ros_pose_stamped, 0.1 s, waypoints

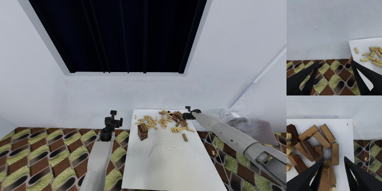R 712 -399 40, 49 0 -87, -1 -100 0, 54. L 581 303 187, 89 8 -46, 1 -99 -15, 89. Base. Camera 154 61 769, 79 1 -61, 1 -100 0
right_pose: {position: {x: 0.7118, y: -0.3994, z: 0.0404}, orientation: {x: -0.967, y: 0.006, z: -0.256, w: 0.000}}
right_gripper: {position: 0.0543}
left_pose: {position: {x: 0.5810, y: 0.3026, z: 0.1866}, orientation: {x: -0.852, y: 0.035, z: -0.517, w: 0.067}}
left_gripper: {position: 0.0889}
base: {forward: 0.0000, left: 0.0000, turn_left: 0.000}

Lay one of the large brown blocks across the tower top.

right_pose: {position: {x: 0.7138, y: -0.4015, z: 0.0420}, orientation: {x: -0.966, y: 0.008, z: -0.257, w: -0.003}}
right_gripper: {position: 0.0555}
left_pose: {position: {x: 0.5809, y: 0.3025, z: 0.1864}, orientation: {x: -0.852, y: 0.035, z: -0.519, w: 0.066}}
base: {forward: -0.0004, left: 0.0000, turn_left: 0.000}
